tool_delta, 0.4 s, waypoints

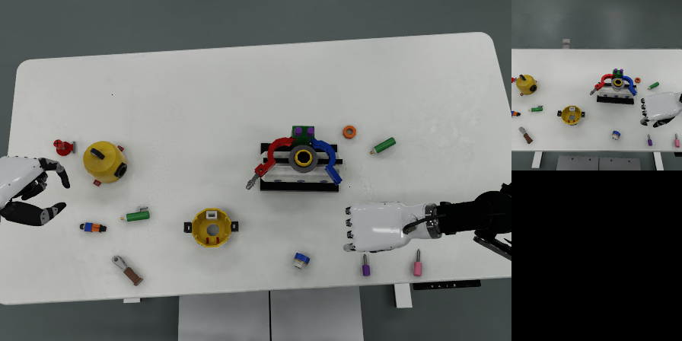R 200 850 114, -4 92 -39, -100 -1 9, 19, tips -41 129 186, -45 169 205, -49 122 151, -69 128 142, -89 134 133. L -320 740 190, 65 76 -1, 11 -9 99, 24, tips 37 98 198, 41 158 210, 44 111 155, 65 115 148, 87 119 142. Camera 959, 0 95 30, 100 0 0

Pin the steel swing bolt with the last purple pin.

R491475567503496494506t500501500i500499500m500500500r500500500l500500500 L500500500500500500501t500500500i500499500
